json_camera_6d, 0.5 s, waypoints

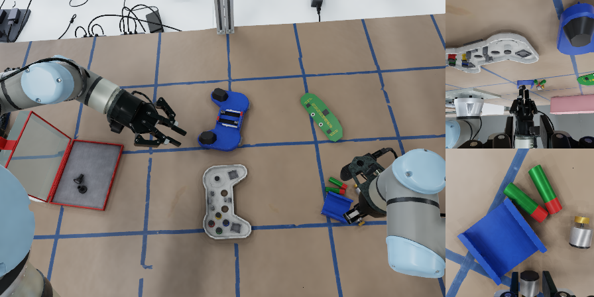R 342 163 776, 6 41 91, 88 -45 15, 27. L -109 -27 756, 85 48 21, 39 -85 36, 30. Camera 823, -6 -41 -91
{"right": {"position": [0.342, 0.163, 0.776], "rotation": [-0.475, -0.791, 0.386, 0.878, -0.455, 0.149], "gripper": 0.027}, "left": {"position": [-0.109, -0.027, 0.756], "rotation": [-0.348, 0.225, 0.910, 0.385, -0.851, 0.357], "gripper": 0.030}}

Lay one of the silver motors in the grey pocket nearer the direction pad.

{"right": {"position": [0.342, 0.168, 0.786], "rotation": [-0.475, -0.790, 0.388, 0.878, -0.454, 0.150], "gripper": 0.026}, "left": {"position": [-0.109, -0.027, 0.756], "rotation": [-0.348, 0.224, 0.910, 0.386, -0.851, 0.357], "gripper": 0.030}}
